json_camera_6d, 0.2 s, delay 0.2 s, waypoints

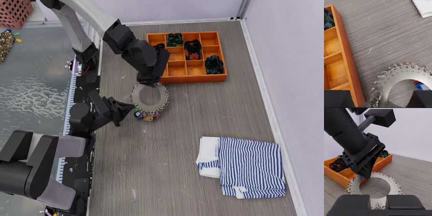R -114 -3 831, 80 -49 34, 59 72 -37, 1. L -33 -103 890, 59 45 67, -31 89 -32, 27. Camera 832, 0 -45 -89
{"right": {"position": [-0.114, -0.003, 0.831], "rotation": [0.064, -0.501, -0.863, 0.592, 0.715, -0.372], "gripper": 0.001}, "left": {"position": [-0.033, -0.103, 0.890], "rotation": [0.740, 0.021, -0.672, -0.315, 0.894, -0.319], "gripper": 0.027}}

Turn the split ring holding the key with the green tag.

{"right": {"position": [-0.112, 0.006, 0.834], "rotation": [0.075, -0.524, -0.848, 0.584, 0.713, -0.389], "gripper": 0.000}, "left": {"position": [-0.033, -0.102, 0.878], "rotation": [0.731, -0.013, -0.682, -0.315, 0.881, -0.354], "gripper": 0.000}}
